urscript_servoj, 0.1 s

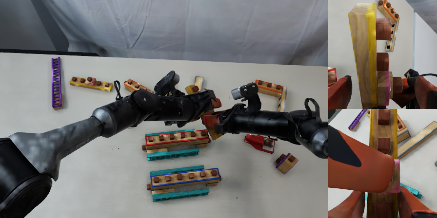R joints 2 97 -50 81 52 -85, 358 -118 176, 38 77 -51, 61 -62 -49, 31. L joints -31 113 -79 -68 21 4, 373 -101 192, 39 -73 -57, 2 -61 79, 68. Camera -7 -9 758, 55 3 -83, 5 -100 0
servoj([0.0428, 1.7002, -0.8699, 1.4193, 0.9088, -1.4831]) # right
rq_move(176) # right
servoj([-0.5469, 1.9653, -1.3841, -1.1853, 0.3739, 0.0690]) # left
rq_move(81) # left

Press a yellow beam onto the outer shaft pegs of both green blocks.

rq_move(255) # right
servoj([-0.5508, 1.9886, -1.3997, -1.1958, 0.3688, 0.0779]) # left
rq_move(79) # left
